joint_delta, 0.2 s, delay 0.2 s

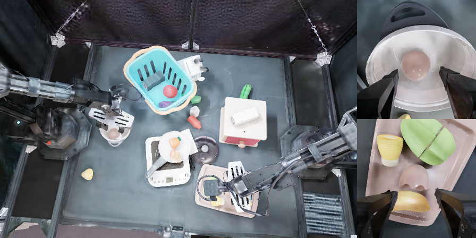R joints 28 4 30 0 56 20, -157 -182 50, 1 -1 -100, 99 16 1, 54. L joints 12 -12 52 -5 55 -65, 21 269 40, -9 8 -99, -19 -98 -6, 53. Camera -234 21 923, 34 1 -94, 7 -100 2

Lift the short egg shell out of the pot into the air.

R500484481500528499501 L500525523491473503499
